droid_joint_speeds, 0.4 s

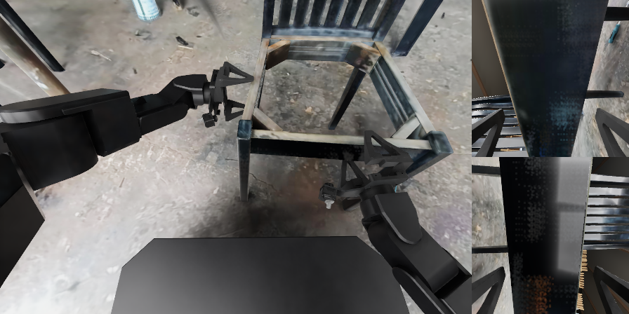R joints 21 30 18 -118 71 -3 24, 451 -218 387, 100 7 1, -1 1 100, 99. L joints 57 -19 -90 46 -16 29 66, 627 5 381, -11 -99 0, 0 0 -100, 99. Torso joints 322. Base. Camera 218 27 768, 50 2 -86, -1 -100 -3

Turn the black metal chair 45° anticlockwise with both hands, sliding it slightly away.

[-0.04, -0.01, 0.01, 0.01, 0.00, 0.03, 0.00, 0.01, 0.00, 0.03, -0.01, 0.01, -0.01, -0.01, -0.04, 0.01, 0.000, 0.000, 0.000, 0.000]
